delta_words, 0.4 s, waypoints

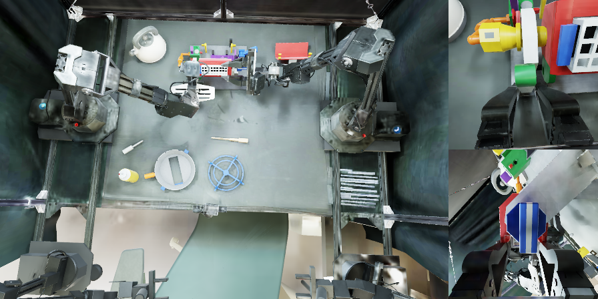R 5 901 443, -99 10 8, 2 73 -68, 31. L -107 989 434, -1 71 70, 100 2 -1, 17. Camera 1016, 0 98 18, 100 0 0

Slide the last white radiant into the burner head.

R right 14 down 3 near 9 tipnear 1 ccw 2 tipright 1 close 31 L right 20 up 1 near 12 tipright 1 close 17
